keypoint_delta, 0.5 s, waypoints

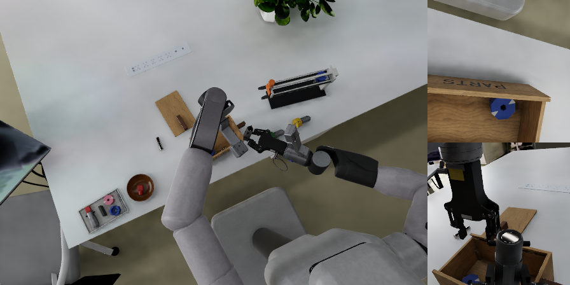R 128 964 240, -89 18 41, 44 23 87, 25. L -23 1003 249, -13 99 -11, -75 -17 -64, 48. Camera 1120, 0 98 22, 100 0 0

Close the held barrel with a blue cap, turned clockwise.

R500500500506503512494497489 L515579460496500499504501503
